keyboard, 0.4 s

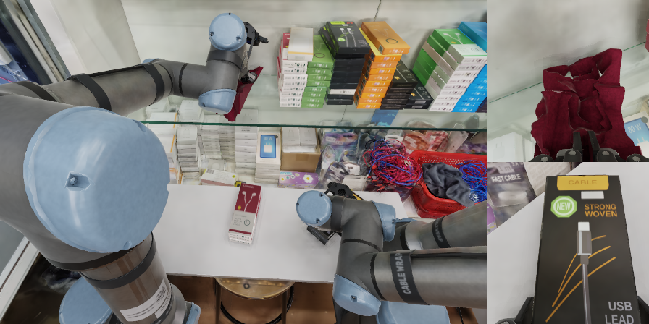R 263 750 403, 39 85 35, 66 0 -75, 88. L -27 455 755, 3 75 66, 92 24 -32, 10. Camera 773, -1 75 66, 100 2 0

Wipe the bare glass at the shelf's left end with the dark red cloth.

L> d4 r1 w3 i1 e4 j2 x10
